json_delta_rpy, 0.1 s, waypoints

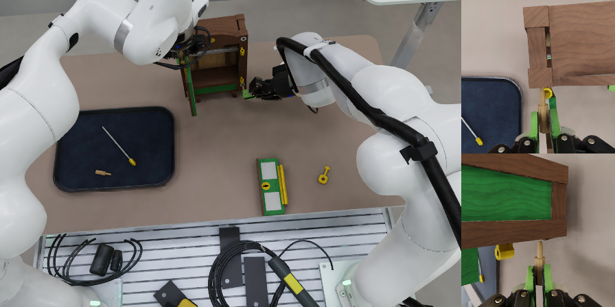R 547 -118 63, 20 76 -62, 5 -64 -77, 10. L 536 53 275, 26 1 -97, 7 -100 1, 10. Camera -163 -29 1156, 43 -2 -90, -8 -100 -1

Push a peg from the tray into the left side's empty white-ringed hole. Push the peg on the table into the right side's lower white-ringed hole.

{"right": {"position": {"x": 6.4, "y": 1.0, "z": 1.1}, "rotation": {"roll": -0.3, "pitch": -0.3, "yaw": 0.4}, "grip": 0.00}, "left": {"position": {"x": 4.5, "y": 0.0, "z": 2.3}, "rotation": {"roll": 0.0, "pitch": 0.1, "yaw": 0.3}, "grip": 0.00}}
